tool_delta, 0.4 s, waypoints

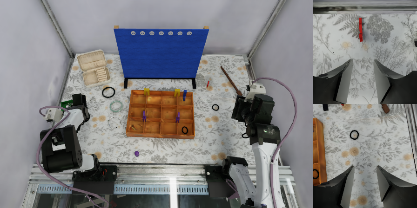R 362 758 403, 11 60 80, 99 1 -14, 41. L -433 923 380, -76 65 -1, 1 2 100, 39. Camera 981, 0 87 50, 100 0 0

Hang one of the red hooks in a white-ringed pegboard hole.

R500500500500500500499 L515496500502508498499
